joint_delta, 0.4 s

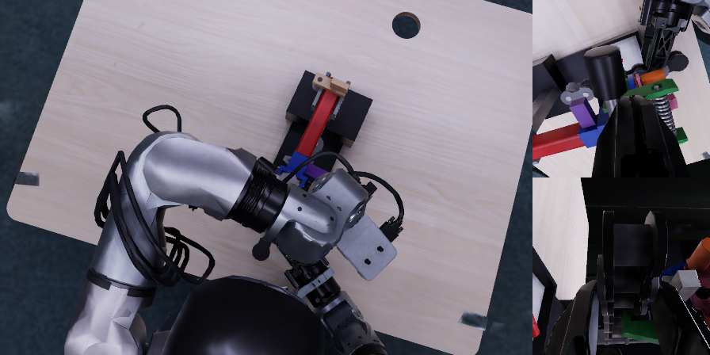R joints -22 -10 50 48 -83 -5 -54, 205 28 97, 58 82 2, -3 -1 100, 31. L joints -118 22 -88 -10 -44 70 -56, 219 -25 248, -1 2 -100, -89 46 2, 0. Camera 112 11 1082, 16 5 -99, 32 -95 0

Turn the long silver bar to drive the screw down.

R500500500500500500500469 L491488419702593298385500
